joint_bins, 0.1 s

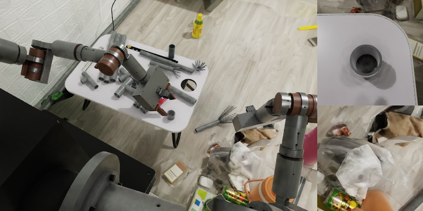R joints -79 52 103 -119 42 114 -20, 463 -444 345, 29 2 -96, 63 -76 18, 72. L joints -128 -99 158 -80 -34 61 2, 397 -139 330, 5 -63 -78, -100 -8 1, 72. Camera -10 -325 1080, 45 25 -86, 48 -88 0

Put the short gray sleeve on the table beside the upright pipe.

128 128 128 128 128 128 128 254 128 128 128 128 127 128 129 249
